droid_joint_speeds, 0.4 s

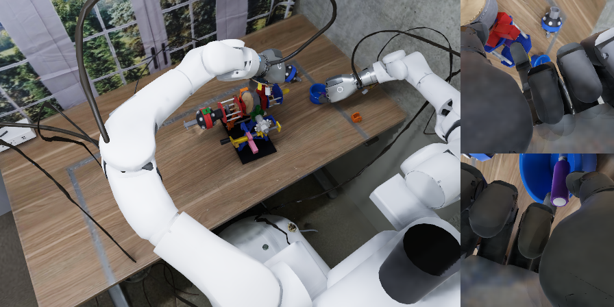R joints -48 -71 -13 -70 -123 37 -62, 498 -494 56, 63 -17 -76, -36 -93 -10, 15, tips -54 -142 233, -54 -165 234, -24 -130 145, -1 -129 144, 15 -131 138. L joints -52 22 103 -93 37 -33 -10, 513 -151 316, 58 6 -82, 7 -100 -2, 27, tips -55 150 221, -55 186 221, -26 152 124, -7 162 127, 13 158 114. Camera -15 290 1093, 42 -27 -87, -54 -84 0

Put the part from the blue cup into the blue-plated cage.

[-0.01, -0.03, 0.02, -0.03, 0.03, 0.04, 0.01, 1.00, 0.003, -0.004, -0.002, 0.001, 0.002, -0.001, 0.000, 0.000, 0.000, 0.000, 0.000, 0.000, 0.000, 0.000, 0.000, 0.00, 0.08, 0.01, -0.13, 0.05, 0.06, -0.04, 0.68, 0.000, 0.000, 0.000, 0.000, 0.000, 0.000, 0.000, 0.000, 0.000, 0.000, 0.000, 0.000, 0.000, 0.000, 0.000]
